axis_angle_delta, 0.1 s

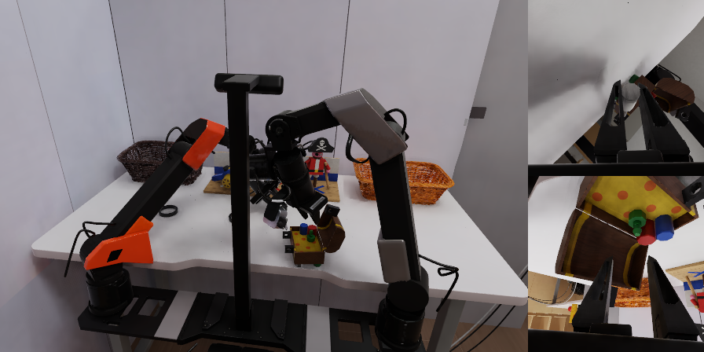R 134 -132 108, 34 -29 -90, 68 73 2, 31. L 297 -51 33, -41 -71 -58, 17 -68 71, 15. Camera -556 -117 520, 90 13 -41, 14 -99 1

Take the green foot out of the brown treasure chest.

right position: 0.4 0.5 -0.4; rotation: -0.58 -0.50 0.64 5.9; gripper: 3.1
left position: 0.0 0.0 0.0; gripper: 0.0
